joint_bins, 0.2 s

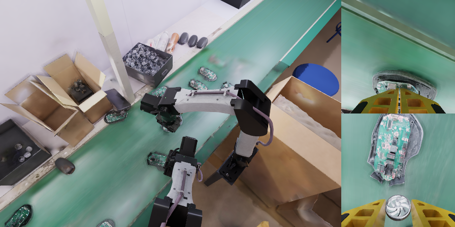R joints 23 103 74 -58 9 104, 318 -120 87, 12 -12 -99, -98 -16 -10, 24. L joints -60 100 50 -30 -23 95, 212 -7 22, 42 5 -90, -41 90 -15, 0. Camera 80 115 811, 33 -34 -88, -72 -70 0

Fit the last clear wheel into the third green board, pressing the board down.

133 131 133 128 114 124 50 128 128 128 128 128 128 0
